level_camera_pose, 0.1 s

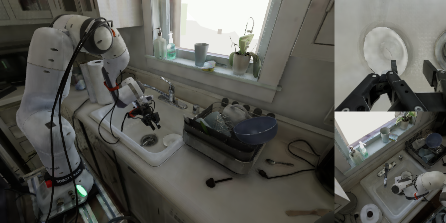R -75 651 813, 50 83 -27, -74 56 36, 45. Camera 589, 0 55 84, 100 1 0
R481663453550583473426556536045

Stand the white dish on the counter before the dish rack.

R485669456551582474426557536044
